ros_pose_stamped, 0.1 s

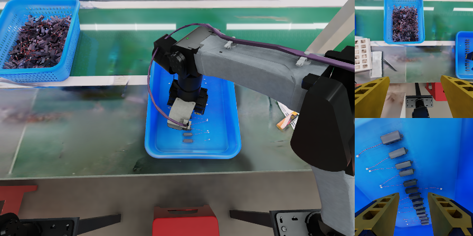R 327 -42 34, -1 0 -100, 32 95 -1, 51. L 274 392 317, 50 -1 -87, 1 -100 2, 93. Camera 62 0 547, 41 -2 -91, -3 -100 1
right_pose: {position: {x: 0.3266, y: -0.0420, z: 0.0343}, orientation: {x: -0.161, y: -0.987, z: 0.003, w: 0.004}}
right_gripper: {position: 0.0505}
left_pose: {position: {x: 0.2738, y: 0.3922, z: 0.3175}, orientation: {x: 0.966, y: 0.008, z: 0.257, w: 0.008}}
left_gripper: {position: 0.0930}

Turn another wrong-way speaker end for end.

right_pose: {position: {x: 0.3279, y: -0.0446, z: 0.0222}, orientation: {x: -0.166, y: -0.986, z: 0.008, w: 0.001}}
right_gripper: {position: 0.0516}
left_pose: {position: {x: 0.2738, y: 0.3921, z: 0.3176}, orientation: {x: 0.966, y: 0.007, z: 0.257, w: 0.008}}
